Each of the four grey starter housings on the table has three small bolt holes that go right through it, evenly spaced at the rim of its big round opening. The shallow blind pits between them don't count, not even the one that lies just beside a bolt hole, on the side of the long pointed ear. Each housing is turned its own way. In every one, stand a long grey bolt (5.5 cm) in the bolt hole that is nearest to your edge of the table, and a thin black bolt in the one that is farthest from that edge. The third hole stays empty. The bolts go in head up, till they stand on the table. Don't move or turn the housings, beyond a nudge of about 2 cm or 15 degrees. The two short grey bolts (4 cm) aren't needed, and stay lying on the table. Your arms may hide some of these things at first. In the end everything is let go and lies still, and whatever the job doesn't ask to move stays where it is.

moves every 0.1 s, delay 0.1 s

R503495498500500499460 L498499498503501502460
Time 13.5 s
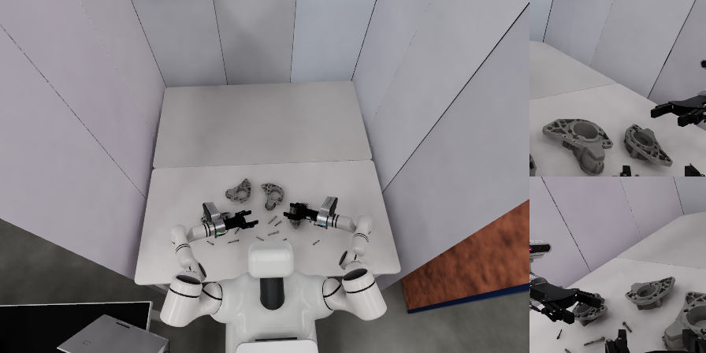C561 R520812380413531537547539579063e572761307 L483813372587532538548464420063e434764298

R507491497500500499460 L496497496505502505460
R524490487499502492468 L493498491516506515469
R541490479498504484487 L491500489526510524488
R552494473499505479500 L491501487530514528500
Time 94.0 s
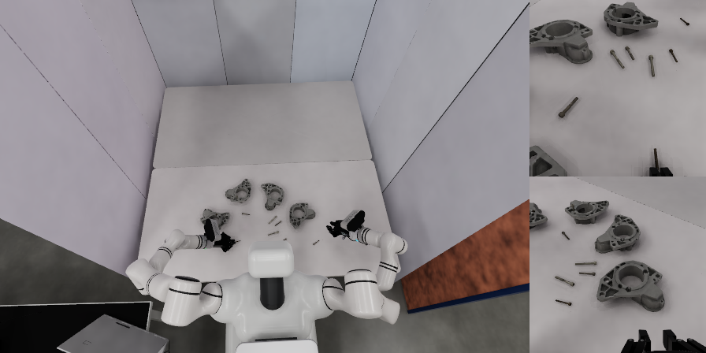C561 R565811361452574546572504569020e587763275 L459844352562575521532500405005e399747293

L500470509
L500463522506505504495
L500462531511509507495
L502466538519514510495
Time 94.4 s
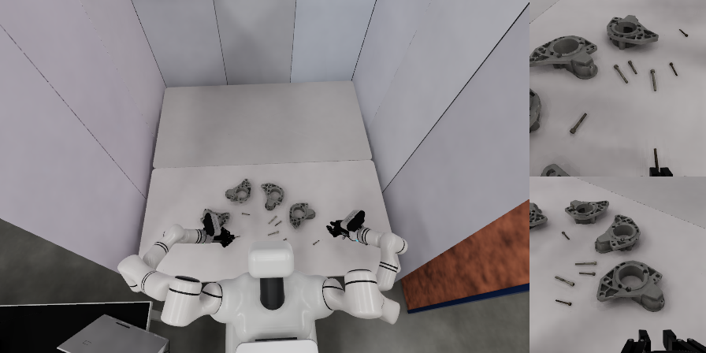C561 R565811361452574546572504569020e587763275 L460833357561576522529504404005e395742295

L502475537523518513495
L502482533524520516495
L503484534525520517495e502491514
L504486533525521518495e504493514
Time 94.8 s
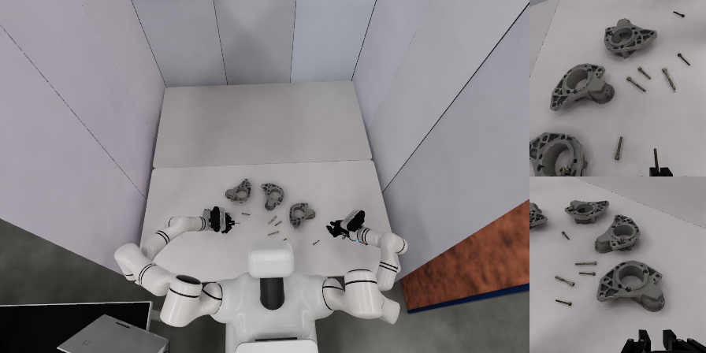C561 R565811361452574546572504569020e587763275 L459824372550580533496541409005e394735303

L505488532524521518495
L506490530522522519495
L504491532522521520495
L506492531522522521495
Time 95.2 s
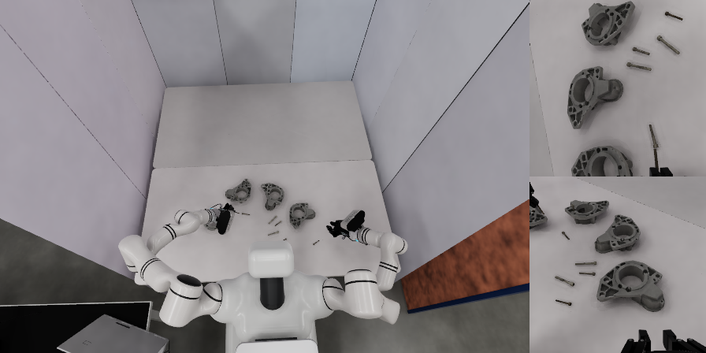C561 R565811361452574546572504569020e587763275 L459821385538581546457559431005e396733309

L509493529520522522495
L508495529519521523495
L508496530518521524495
L507499529517521525495
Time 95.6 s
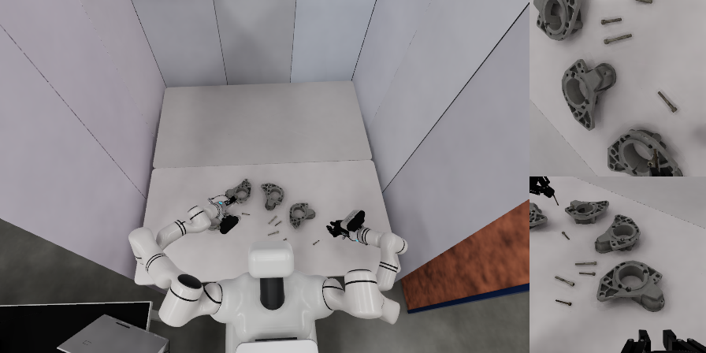C561 R565811361452574546572504569020e587763275 L460819397526578557421551465005e403734316

L508498530516521525495
L508501531515520526495
L508501533515519526495
L510506534512517524495e536500521
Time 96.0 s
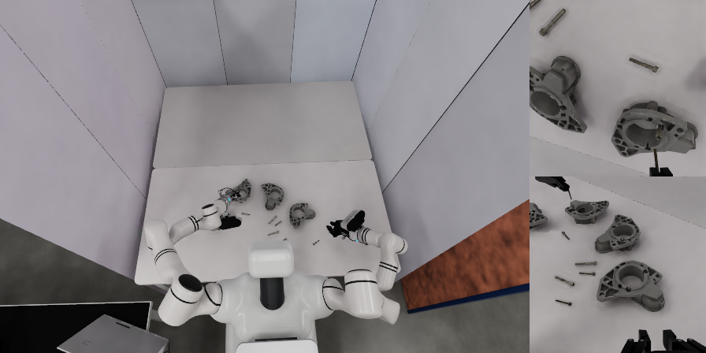C561 R565811361452574546572504569020e587763275 L460820409514573567402520499005e413735323

L510510535510515521495e542500520
L511510528506509512495
L510512516502503503495
L508509505
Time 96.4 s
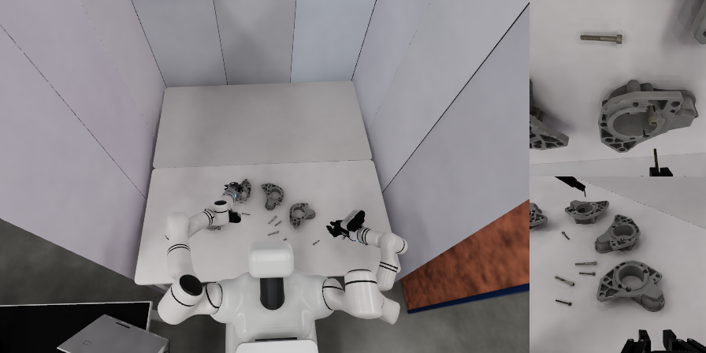C561 R565811361452574546572504569020e587763275 L461825420508569572401500512005e424736328

L505505501
L504501500
L502500500
L503499500
